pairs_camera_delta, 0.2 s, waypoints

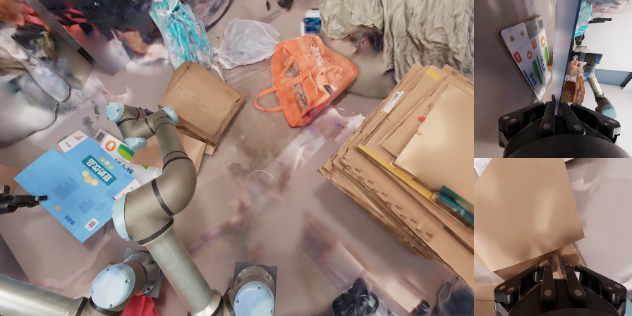R -364 -177 1256, 32 -1 95, -68 -70 22, 20. L -838 177 1108, 95 -14 28, 21 -37 -91, 6. Camera 1255, -6 -24 -97

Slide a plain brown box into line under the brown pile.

R: position x=+1 y=+1 z=+10 rotation rx=-2.5 ry=-3.0 rz=-1.3 grip=+1 | L: position x=+0 y=+0 z=+0 rotation rx=+0.0 ry=+0.0 rz=+0.1 grip=-6
